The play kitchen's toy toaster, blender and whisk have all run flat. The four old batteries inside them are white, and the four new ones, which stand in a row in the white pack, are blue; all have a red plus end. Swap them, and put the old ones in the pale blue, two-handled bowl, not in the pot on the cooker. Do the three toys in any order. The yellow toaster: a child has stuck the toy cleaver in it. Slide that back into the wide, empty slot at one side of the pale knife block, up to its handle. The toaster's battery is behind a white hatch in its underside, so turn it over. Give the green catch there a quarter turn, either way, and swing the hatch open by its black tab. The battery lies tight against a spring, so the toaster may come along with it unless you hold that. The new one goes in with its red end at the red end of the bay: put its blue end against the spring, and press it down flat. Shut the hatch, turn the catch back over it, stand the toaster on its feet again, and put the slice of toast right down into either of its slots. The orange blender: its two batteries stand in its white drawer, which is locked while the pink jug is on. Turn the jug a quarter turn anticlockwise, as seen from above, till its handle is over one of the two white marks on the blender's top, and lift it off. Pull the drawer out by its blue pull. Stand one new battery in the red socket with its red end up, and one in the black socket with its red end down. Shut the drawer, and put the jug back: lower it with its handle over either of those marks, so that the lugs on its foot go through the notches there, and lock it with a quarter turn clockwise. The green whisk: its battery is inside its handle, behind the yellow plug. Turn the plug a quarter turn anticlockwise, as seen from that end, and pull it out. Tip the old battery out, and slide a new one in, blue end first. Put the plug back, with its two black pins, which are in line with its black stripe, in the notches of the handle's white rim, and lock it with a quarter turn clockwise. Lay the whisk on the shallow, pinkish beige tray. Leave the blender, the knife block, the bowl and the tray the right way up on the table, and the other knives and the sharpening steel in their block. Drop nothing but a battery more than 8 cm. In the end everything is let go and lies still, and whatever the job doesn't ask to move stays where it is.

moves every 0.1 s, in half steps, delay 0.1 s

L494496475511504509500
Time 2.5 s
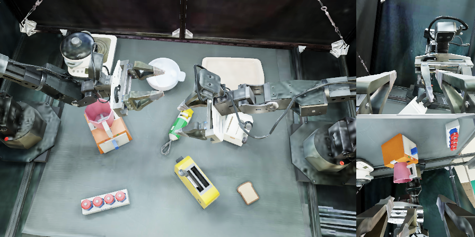C566 R503660318414551500490482402060 L495646341596471502503516599060

L490490451521508518500
L483486431528512522470
L482486422530516524470
R498514500509492489500 L480486426532516525483
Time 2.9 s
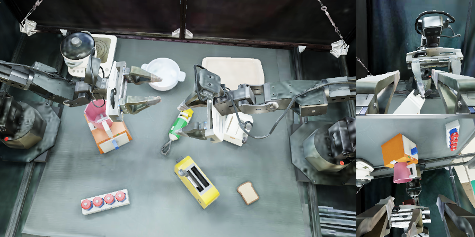C566 R503660318414551500490482402060 L493645334598481495505504600040

R496528500518484477500 L479484430532516525500
R494532504522478474500 L479478434530516522500
R489526507522478474500 L477476434531516520500
R489526513522478474500 L475476438531518520500
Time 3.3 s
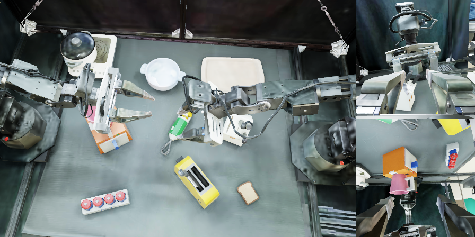C566 R504668318424565496501496400060 L488644321599502484516484597031

R491524515520476473500 L472476440528518522500
R493526517520474473500 L470474446529518520500
R493526519518474475500 L468474443527520520500
R492526523518474475500 L466474447527520520500
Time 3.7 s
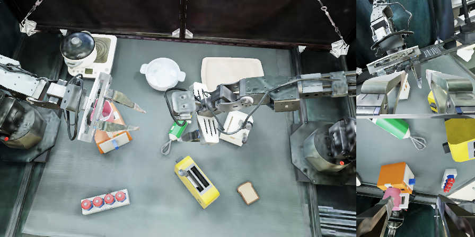C566 R504675320437577494517506402060 L483643313595518476528472592031

R492528523518474475500 L466476451527520520500
R494528526516472475500 L461474455529520520500
R496528528516470475500 L461476457529520520500
R496526530514470477500 L457474459529522518500
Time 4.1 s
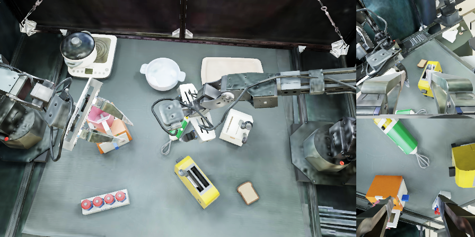C566 R504683323452588492537512408060 L476641305588537470544463582031

R498528532514470477500 L457474463527522518500
R497528534514470477500 L455474464525524520500
R497526534514470477500 L452476466525524520500
R499526534512468477500 L450478468525524520500
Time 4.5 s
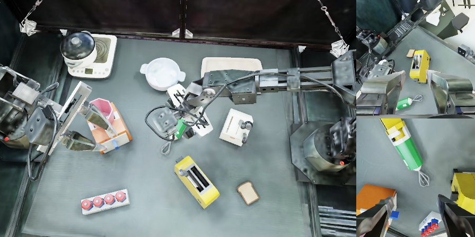C566 R505690328469595492558512419060 L468639300577554466559456568031

R499526534512468477500 L450478470525524520500
R499526534512468477500 L450478472525524520500
R499526534510468477500 L450480474524524522500
R500526530510466477500 L450482476522526522500
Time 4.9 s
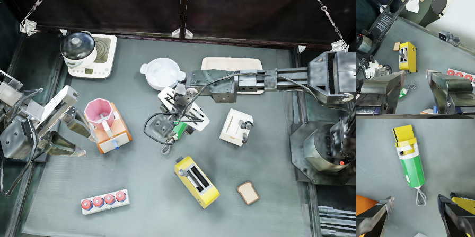C566 R506698334488599494577505437060 L458637295563570466576456549031

R498520528510468479500 L452482478521524520500
R496508520507480486500 L469484484513516513500
R495508512502492496500 L477486486509514509500
R493510508502496500500 L485488489508510507500
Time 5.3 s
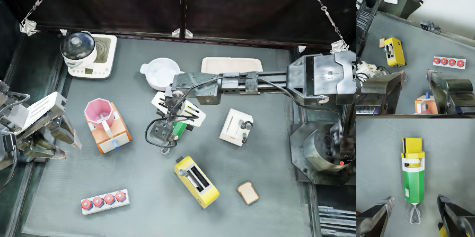C566 R507703337500600496586498449060 L451636293552579468584460536031

R493510508 L485486487506510504500
R496510506 L489488487506508504500
R498506504 L491488489506508502500
R500508504 L493490489504506502500
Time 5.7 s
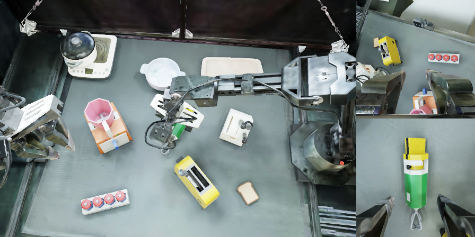C566 R506706338500600497587498450060 L448636292547583469587462531031

R502508504500498500500 L493488491504506502500
R502510502 L493488491504506502500
R502506502 L495488492502506500500
L499490492
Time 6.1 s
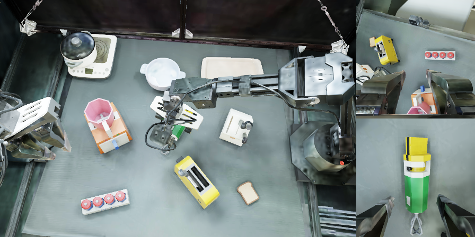C566 R506710338500600497587498451060 L446636292544585470589464527031

R504494504 L503488492
R502490504 L502488494
R502490502 L503488492
R502492502 L503490492
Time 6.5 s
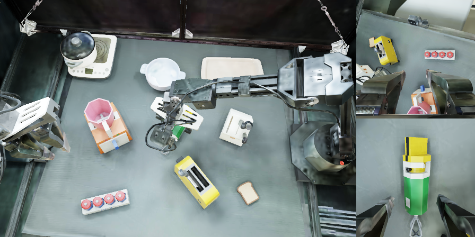C566 R506710338501600497587498451060 L446635292544585470589463526031

R502492504 L502494494
R500490502 L502496498
R500490502
R498492502
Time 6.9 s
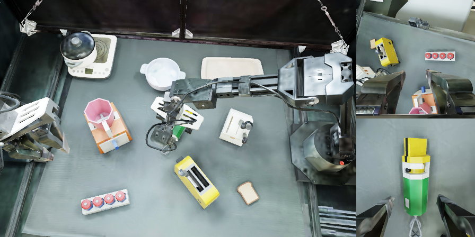C566 R506710338501600497587498451060 L446635291544584470589463526031

R498496500
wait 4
R500512502
R500522502
R500528502
R502532502
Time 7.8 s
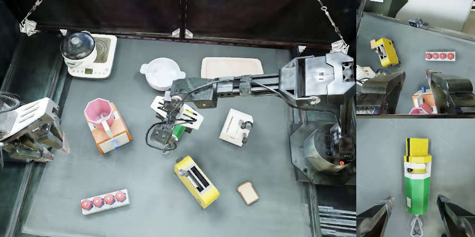C566 R506710338499600497587500451060 L446634291544584469589463526031

R504534502
R506534502
R506536500
R506536500500500496500
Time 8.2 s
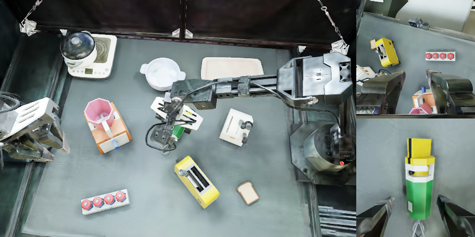C566 R505712339498600497587500451060 L446634291544584469589463526031

R506532500
R506526500
R506520498
R506518498
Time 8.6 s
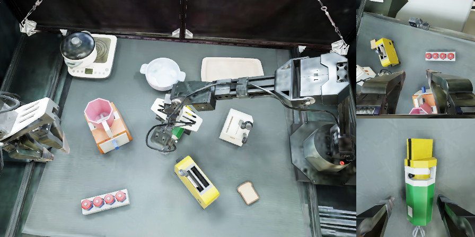C566 R505714339498600498587501451060 L446634291544584469589463526031

R506518498
R504514498
R504508498
hold
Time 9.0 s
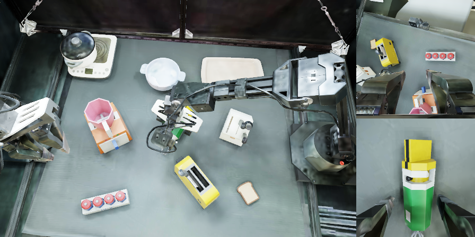C566 R506716339500600497587499451060 L446634291544584469589463526031

hold
hold
R500500500500500500460
R500500500500500500460
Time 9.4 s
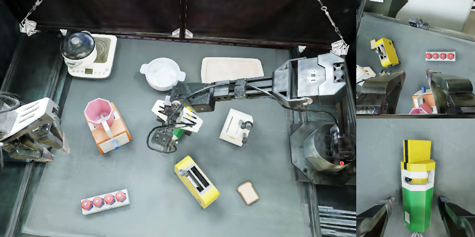C566 R506717339500600498587499451047 L446634291544584469589463526031

R500500500500500500460
R500500500500500500463
R500500500500500500463
R500500500500500500463
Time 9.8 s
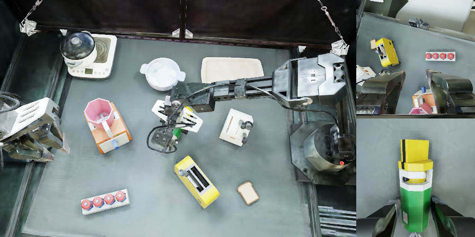C566 R506717339500600498587499451038 L446634291544584469589463526031

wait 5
R494472502502500504490
R490442501502500506490
R484414503501500510490
R480422502501500512490
R473420490511488513490
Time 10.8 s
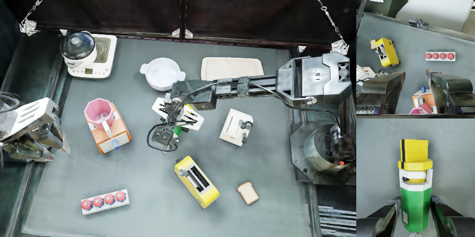C566 R507712339500600498587499451038 L446634291544584469589463526031

R470416474521476512490
R470424472519476511490
R469428462519472509490
R469428464523472510490
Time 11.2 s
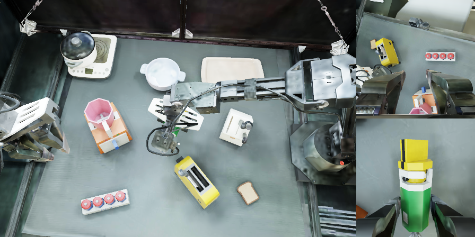C566 R504703336497600506592505461038 L446634291544584469589463526031

R465420459529468510490
R462418449529464512490
R462416443529462514490
R462412441529462514490
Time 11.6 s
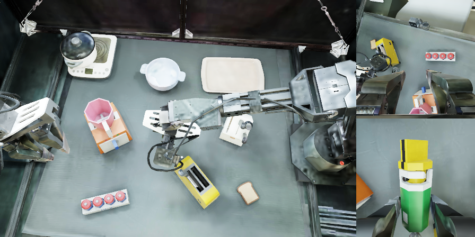C566 R500694329492597522598512483038 L446634291544584469589463526031

R471428460519474513490
R473432458519474513490
R473428454525472514490
R472422444529466516490
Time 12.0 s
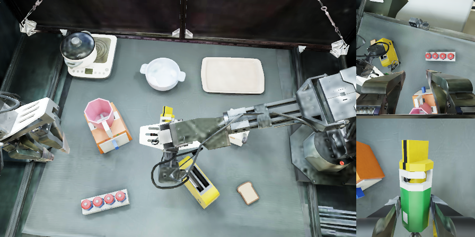C566 R497688323486594532599516499038 L446634291544584469589463526031

R473422430529460516490
R473422430529460516490
R475428434529462516490
R477434434529462516490
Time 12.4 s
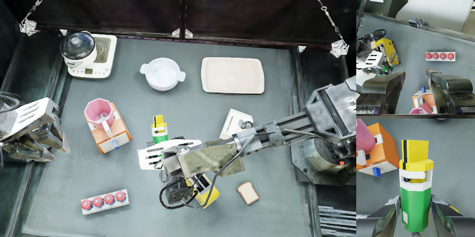C566 R493680312473586543596518523038 L446634291544584469589463526031

R477436432529462516490
R481446428529460514490
R488456427531462512490
R491470435527466512490 L527510494502500502500
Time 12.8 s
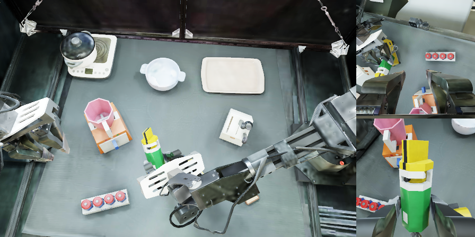C566 R490674300456575549585517550038 L446634291544584469589463526031

R494482441525470510490 L553522486
R496490450521474508490 L573530484
R496490468516482505490 L553518490
R499498464516482505490 L553520490
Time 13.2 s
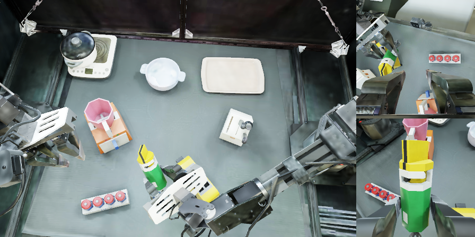C566 R489673292447568550577513563038 L454639288543586470590464525031

R499504460518480505490 L563522489
R500508450522476506490 L575530488500498500500
R499504460516482505490 L553518494
R499504460516482505490 L551520494
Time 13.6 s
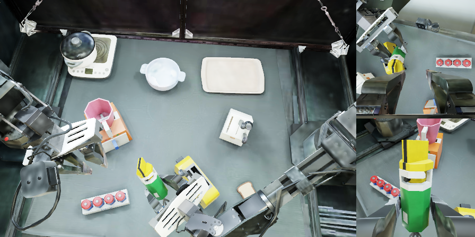C566 R489675285440562550568507573038 L466645286542586471590464525031

R499506460518480505490 L555524488
R501508456518478505490 L561530489
R501506460514482505490 L551522494496498496500
R500498476510490505490 L537520495
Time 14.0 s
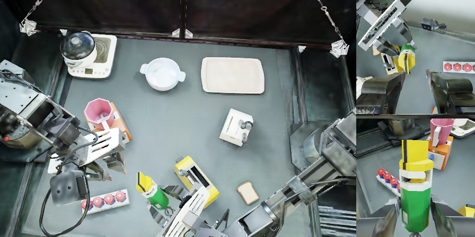C566 R489677279434557548560502580038 L475650284542586471590464525031

R499494486506494504490 L527520494
R498492494 L519522493
R498490496 L512522497
R498490494 L508520499
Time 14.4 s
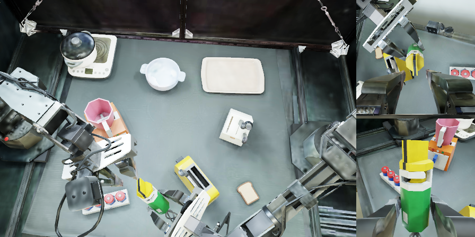C566 R490678279433556548559501581038 L479653282544585470589463526031

R498488494 L506518500
R498490494 L506518500
R498492496 L506518500
R498494498 L504518500
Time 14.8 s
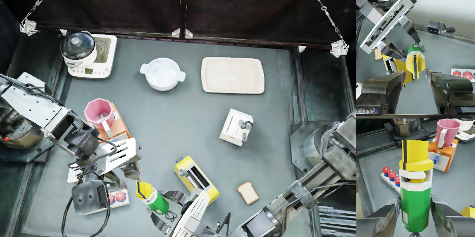C566 R489677278432555548558501581038 L480656281544585470589463526031

R500494500 L502514502
R500496500 L500506504
L498504506
L498502506
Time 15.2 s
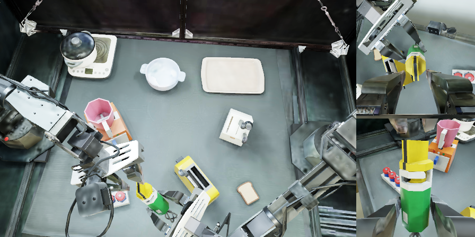C566 R489677278432555548558501581038 L481657281544585470589463526031

L498502506
L498500504
L498498504
L500496504
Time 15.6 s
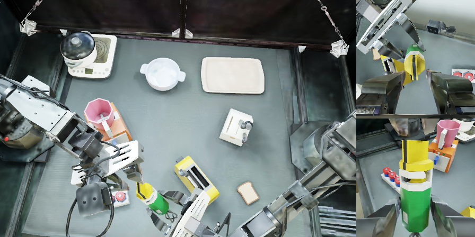C566 R489677278432555548558501581038 L481658281543585470589463526031

L500496502
hold
hold
hold
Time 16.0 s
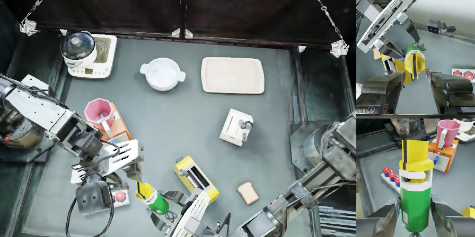C566 R489677278432555548558501581038 L481658281544585470589463526031

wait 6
L506508496500500502500
L508514495500498502500
L511520493500496504500
L513520493
L513518493498496504500
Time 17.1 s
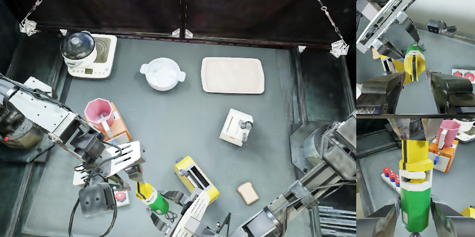C566 R489677278431555548558501581038 L482660281543585471589464527031

L513516493
L513516493
L510510495
L508506497
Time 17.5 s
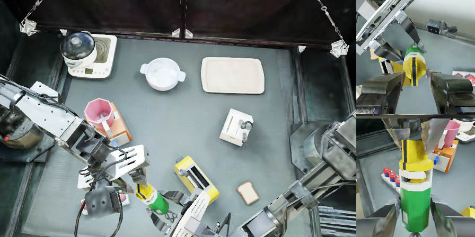C566 R489677278431555548558501581038 L483662280542586471590465527031

L506504496
L504502498
L504498498
L504498500
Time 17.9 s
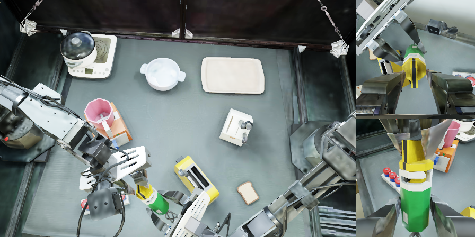C566 R489677278431555548558501581038 L483663280542586471590466528031

L504498500
hold
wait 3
L500500500500498500470
L500500500500498502470
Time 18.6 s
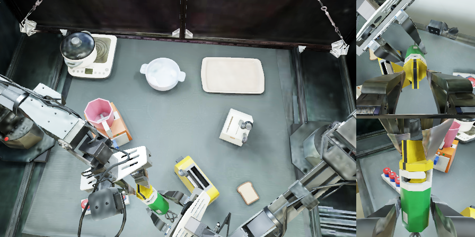C566 R489677278431555548558501581038 L484663280542586470589466529024

L500500500500500500483
L498500500500500500492
L500500500500500500492
L498500500500500500492
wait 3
L498500500481462515492
L498500500462422527492
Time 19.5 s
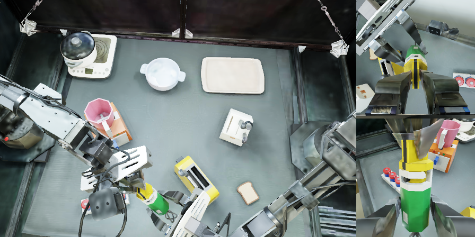C566 R489677278431555548558501581038 L484663279542586470589468533009

L500502500451400534492
L502502500449396534492
L502500500449396534492
L502502500449396536492
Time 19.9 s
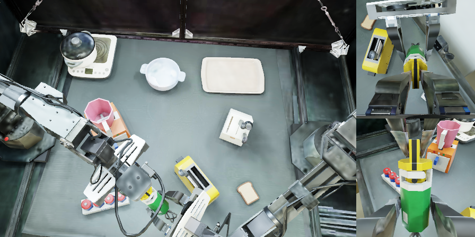C566 R489677278431554548558501582038 L483663280543585470554502584009

L502502500449396536492
L502502500449396536492
L502500502470436522492
L502502502489476509492
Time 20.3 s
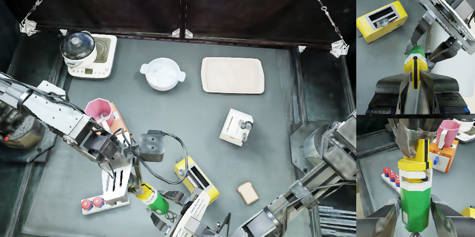C566 R489677278431555548558501581038 L483663279543585471489537592009

L500496502
L496490504
L496492506
L496486506
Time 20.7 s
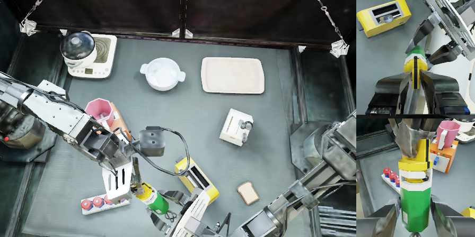C566 R489676278431554548558501582038 L483663280543585471483539590009

L493482508498500498492
L494484506
R500502496 L493480508
R500506496 L489480509
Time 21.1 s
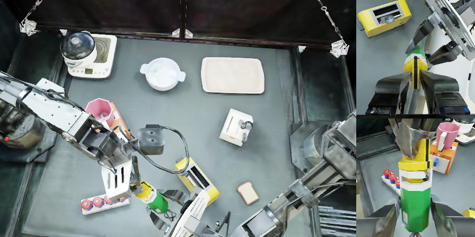C566 R489676278431554548558501582038 L483662280543585471483540590009

R502506496 L489480509
R504508496 L489476509498500498492
R504510494 L487474507
R504510494 L489478507
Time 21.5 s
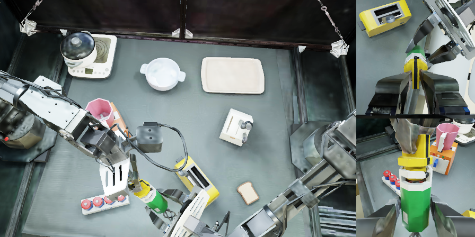C566 R489675279431554548558502581038 L482660281543585470483540590009

R504510494 L492482505
R500506498 L496492504
R500506502 L498496502
R498506504 L498498504
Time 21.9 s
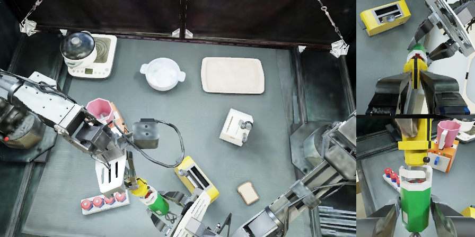C566 R489676277431555548558502582038 L481658281544585469483541590009

R498504504
R498504504
R498502504
R500502504
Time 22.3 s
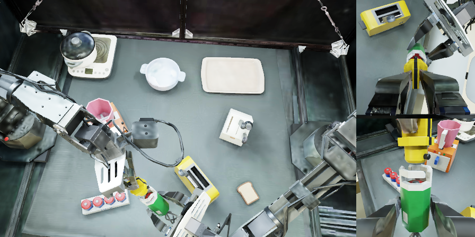C566 R489676277431555548558501582038 L480658281544585469483541590009

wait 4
R523486512494504498490
R548472522488506495490
R566454527484508497490
R566444531480508496490
R566444531478508496490
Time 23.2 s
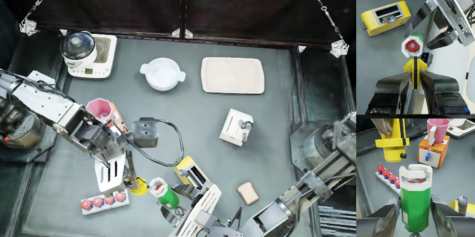C566 R497673282435559548561504579038 L481657281544585470483541590009

R564446533476508494490
R553452548474510494490
R543458561472512494490
R535464567472514494490
